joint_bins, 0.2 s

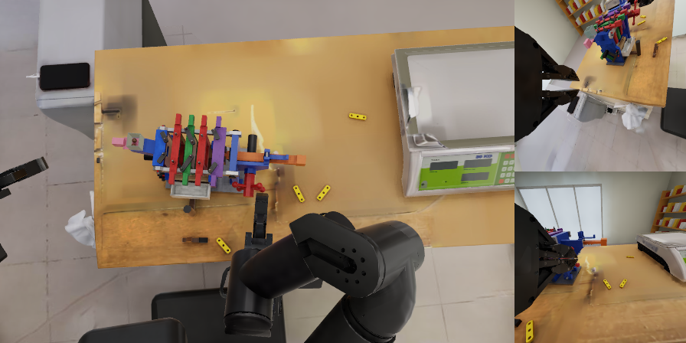R joints -142 -29 143 -158 57 -37 88, 354 -204 139, 86 -11 -50, -50 6 -87, 0. L joints -118 84 -97 -118 -12 -39 -61, 438 254 220, 49 -31 -82, -11 91 -41, 20. Camera 206 -187 1113, 21 -1 -98, -6 -100 0

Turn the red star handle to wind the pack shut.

132 123 133 137 142 124 119 0 128 128 128 128 128 128 128 52
